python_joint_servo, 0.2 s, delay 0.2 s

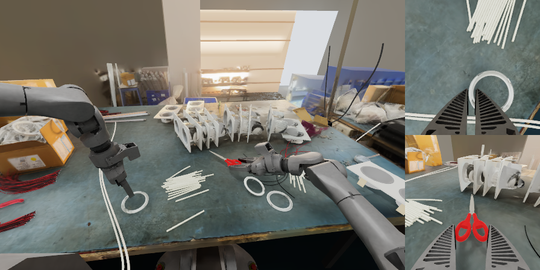R joints -75 -29 -5 -93 9 -31 46, 394 -149 53, 62 61 -49, 70 -71 -1, 72. L joints -24 68 124 -109 -70 62 -20, 214 310 58, 9 -11 -99, -75 -66 0, 15. Base. Camera -236 23 587, 86 -1 -50, -1 -100 0
right.servo_j([-1.312, -0.504, -0.096, -1.619, 0.160, -0.550, 0.798])
right.gripper.move(0.072)
left.servo_j([-0.419, 1.191, 2.170, -1.908, -1.214, 1.079, -0.357])
left.gripper.move(0.015)
base.move(0.000, 0.000, 0.000)

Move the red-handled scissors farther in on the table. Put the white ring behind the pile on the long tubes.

right.servo_j([-1.083, -0.491, -0.205, -1.229, 0.127, -0.322, 0.916])
right.gripper.move(0.032)
left.servo_j([-0.526, 1.311, 2.326, -2.043, -0.841, 0.945, -0.630])
left.gripper.move(0.000)
base.move(0.000, 0.000, 0.001)
